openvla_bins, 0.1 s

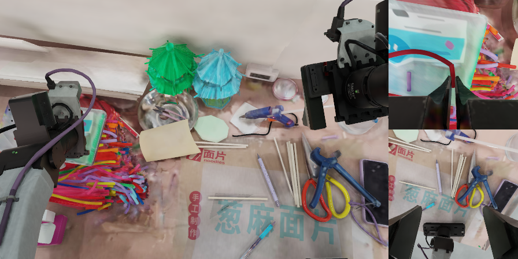R 242 -29 554, -11 -4 99, 98 -19 10, 87. L -263 24 725, 0 -26 97, 100 1 0, 5. Camera 798, 0 -41 -91

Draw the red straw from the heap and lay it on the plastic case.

128 128 128 128 128 128 255 128 128 128 128 128 128 0
